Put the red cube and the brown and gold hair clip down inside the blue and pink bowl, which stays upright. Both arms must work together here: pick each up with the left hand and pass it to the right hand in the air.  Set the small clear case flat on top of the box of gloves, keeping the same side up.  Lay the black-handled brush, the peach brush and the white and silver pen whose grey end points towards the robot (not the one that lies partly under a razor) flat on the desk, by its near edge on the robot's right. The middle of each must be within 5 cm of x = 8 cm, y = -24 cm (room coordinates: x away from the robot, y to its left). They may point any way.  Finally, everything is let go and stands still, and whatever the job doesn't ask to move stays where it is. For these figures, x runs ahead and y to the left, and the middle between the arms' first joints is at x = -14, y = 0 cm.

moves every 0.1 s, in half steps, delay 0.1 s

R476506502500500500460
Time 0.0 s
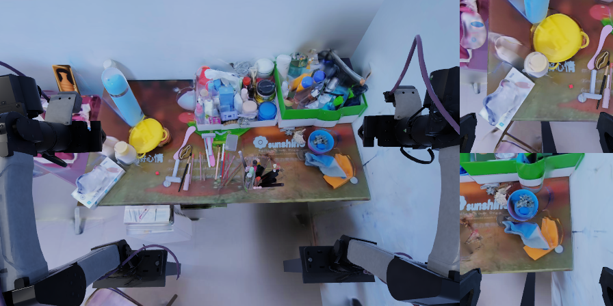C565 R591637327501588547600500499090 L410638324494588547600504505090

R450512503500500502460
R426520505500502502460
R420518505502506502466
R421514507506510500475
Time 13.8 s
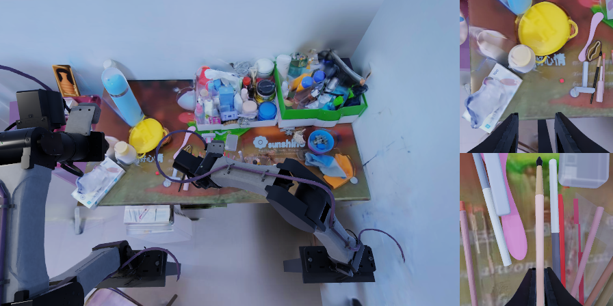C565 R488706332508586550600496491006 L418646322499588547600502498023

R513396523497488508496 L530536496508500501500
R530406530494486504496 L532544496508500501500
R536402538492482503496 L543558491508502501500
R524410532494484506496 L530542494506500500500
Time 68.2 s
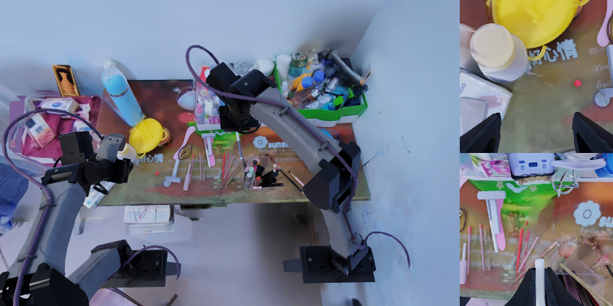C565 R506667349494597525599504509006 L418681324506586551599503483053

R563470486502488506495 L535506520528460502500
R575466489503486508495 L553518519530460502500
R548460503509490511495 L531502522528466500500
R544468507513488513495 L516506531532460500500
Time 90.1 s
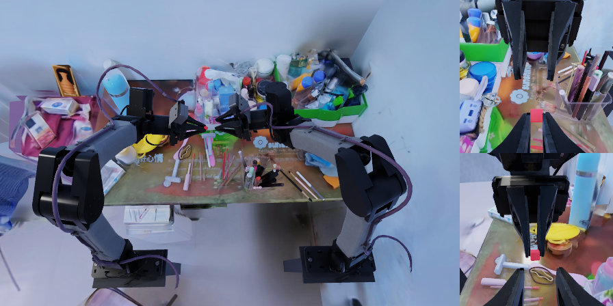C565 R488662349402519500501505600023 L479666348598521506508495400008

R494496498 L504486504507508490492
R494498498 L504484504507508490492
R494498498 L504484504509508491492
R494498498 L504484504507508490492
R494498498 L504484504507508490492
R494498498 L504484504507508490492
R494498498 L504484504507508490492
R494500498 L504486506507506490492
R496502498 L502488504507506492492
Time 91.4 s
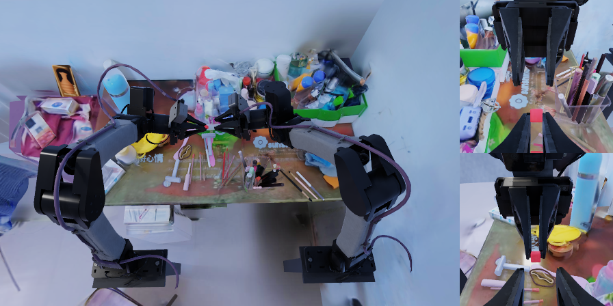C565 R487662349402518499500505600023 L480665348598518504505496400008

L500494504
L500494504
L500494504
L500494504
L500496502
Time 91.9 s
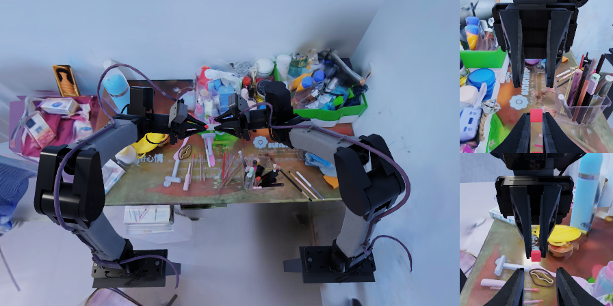C565 R487662349402518498499504600023 L480665348598517504505497400008

hold
hold
hold
R494504500
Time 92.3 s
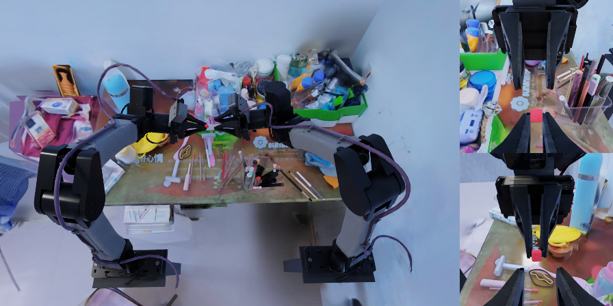C565 R487662349402518498499503600023 L480665348599517504504498400008

R490506499
R486508499
R486510499
R486508501
R488508505
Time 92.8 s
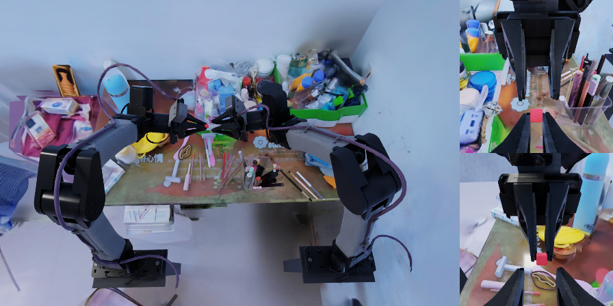C565 R485663348402517497497503600023 L480665348599517504504498400008

R486510507
R485510509498506500500
R487510509496506500500
R491506509496506500500
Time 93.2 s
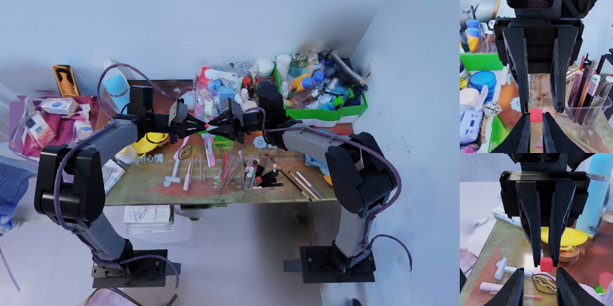C565 R482665347402517495496502600023 L480665348599517504504498400008

R497502510496508498500
R499500512498508498500
R501500510498508498500
R501500510498506498500
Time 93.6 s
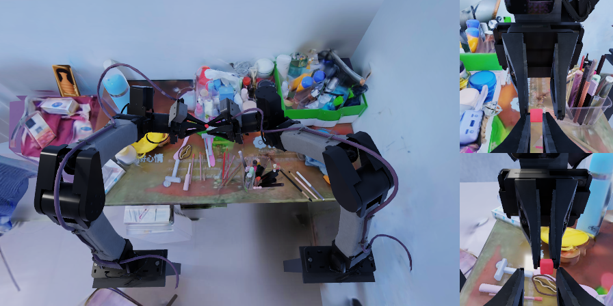C565 R482665347402517495496503600023 L480665348599517504504498400008

R501500508498506498500
R501500508498506498500
R501502508496506498500
R501502508496506498500
R501502508496506498500
R501502508496506498500
R501502508496506498500
R502502506496506498500
R502502504
hold
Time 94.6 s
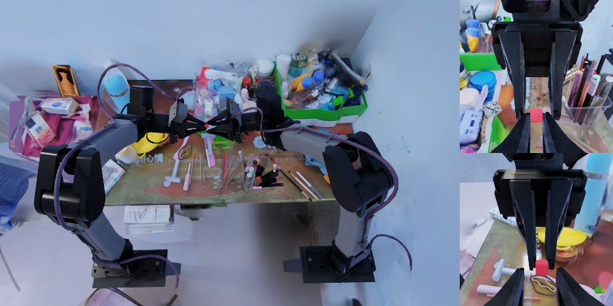C565 R482665348402517497498503600023 L480665348599517504504498400008

hold
hold
hold
R504500500
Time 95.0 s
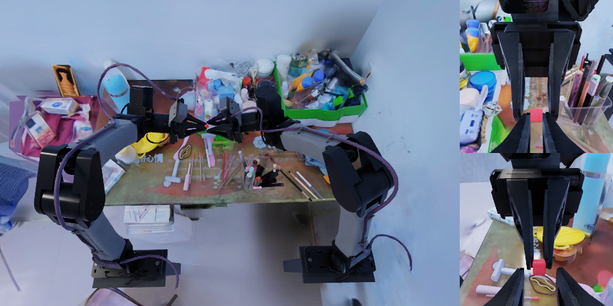C565 R482665349402517498499504600023 L480665348599517504504498400008

R504498500
R504498500
R504496500
R504496500
R504496500
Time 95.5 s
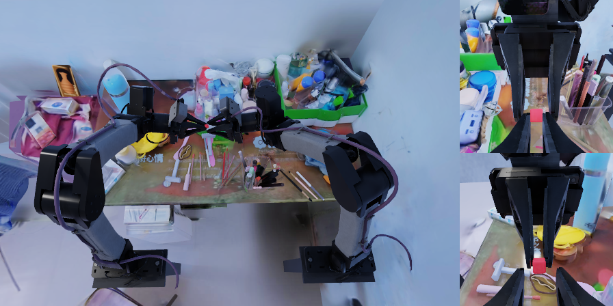C565 R482666348402518498499505600023 L480665348599517504504498400008

R504496500
R504496500
R504496500
R504496500
R504496500
R502496500
R502496498
R500496498
R502494498
R500494498
R500494498
R500494498
R502494498
R502494498
R502494498
R500494498
R500494498
R500494498
R500494498
R500494498
R500494498
R502492498
R502490498
R502492498
R500496498
hold
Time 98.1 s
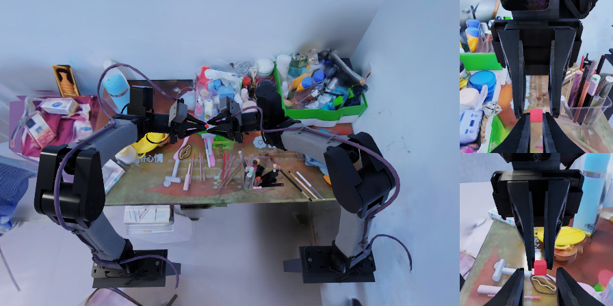C565 R482665348402518498499504600023 L480665348599517504504498400008

hold
R500498498500500500477
R500498500500500500477
R500498500500500500492
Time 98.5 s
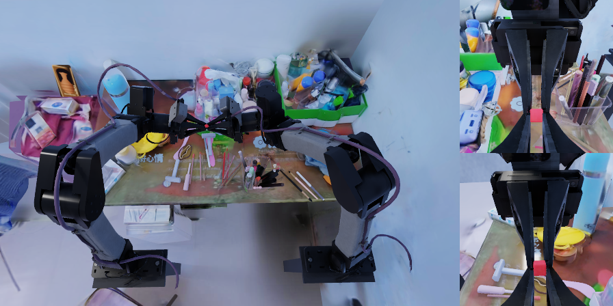C565 R482665348402518498499504600008 L480665348599517504504498400008

R500498500500500500493
R500500498500500500493
R500500500500500500493
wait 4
L500500502500500500539
L500500502500500500539
L500500502500500500527
hold
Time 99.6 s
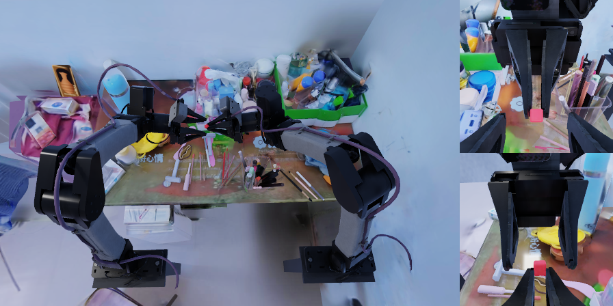C565 R482665348402518498499504600008 L480665348599517504504498400045

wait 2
L476494500
L452490501
R524494500 L440490502497492512500
R548490499500500498493 L438494500493484522500
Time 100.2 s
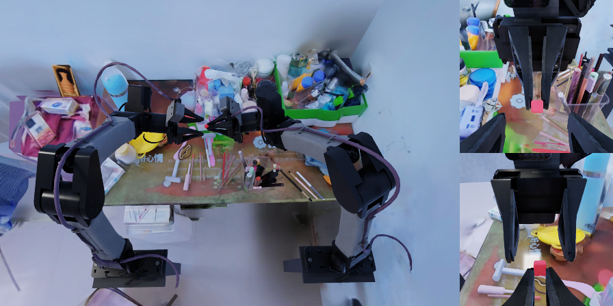C565 R482665348402518498499504600008 L477664349598517505505497400046

R576492501499504486493 L453508489486480529500
R592498502498506476493 L459510489488478533500
R584508495496506470493 L464500494492480532500
R585520493492504465493 L462506496492478534500
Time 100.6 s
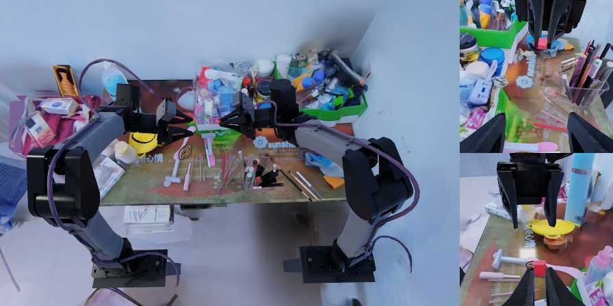C565 R493661350403523503503503600008 L469666349595528511514492401046

R584526495490506463493 L462518496488476533500
R584528497490508463493 L464520498488476531500
R590528498490510461493 L466522498488474533500
R592526496493508459493 L468522500488474533500
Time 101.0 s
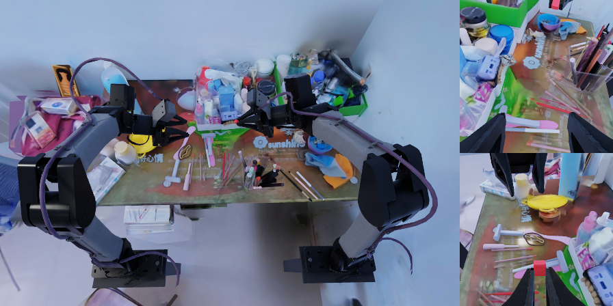C565 R507662351409540506509506599008 L465669349588543518525489404046

R588522496492508461493 L468522498488474531500
R592522496492508461493 L472522498488474531500
R595524494491508459493 L474526498488474533500
R591524494492508461493 L476524500490474533500
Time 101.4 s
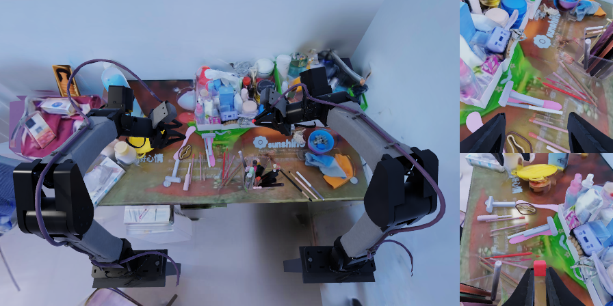C565 R519664352416553510515506599008 L461673349581554523536486408046

R593526494490508461493 L480524501490476533500
R595530492490508461493 L482524499492474534500
R591526494490508463493 L482522501492474532500
R592532496490508461493 L482520501492474532500
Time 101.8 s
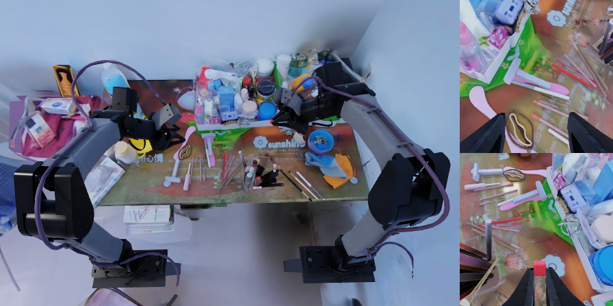C565 R533666353427567514522504597008 L459678348570567526546485413046

R592536496490508461493 L484518505494474534500
R590540496490506461493 L484516505494474532500
R592546498488508461493 L484518505494474534500
R592552498487508461493 L482518505494472534500
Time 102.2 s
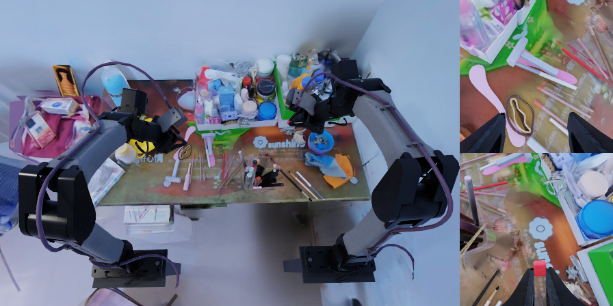C565 R548669354443580517529501596008 L459683348556579527557487419046

R586554500486508463493 L482518505494472534500
R586564500487508461493 L484520507494472534500
R588572500485510461493 L481522509492470534500
R582572499484510463493 L481522511492472532500
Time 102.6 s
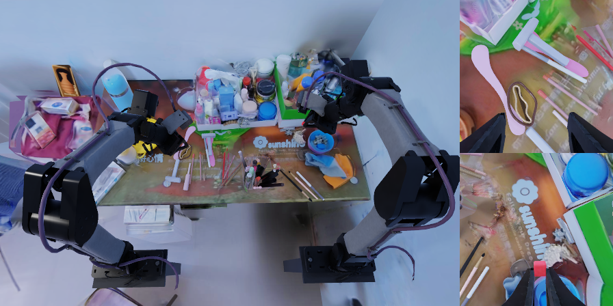C565 R561674355458589519534496594008 L459687346541587527566492425046

R582582497482510463493 L481522513492472534500
R582592495483510461493 L483522511494472536500
R577592493482510463493 L483518511494472534500
R567600494484510465493 L483520511494472534500
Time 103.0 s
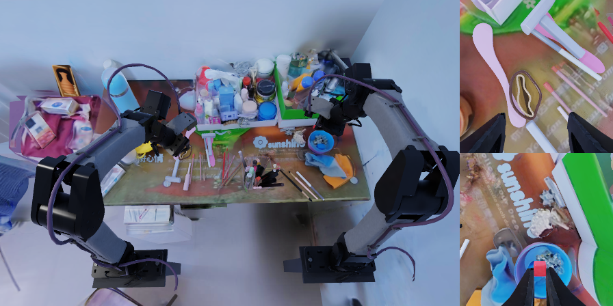C565 R572682356475595518539493592008 L459692346526593525574498433046

R558604496486510465493 L479520511494470534500
R548606495486508469493 L481518511494472534500
R534600496487506477493 L482522507496478528500
R522586497491506485493 L482526507501484520500
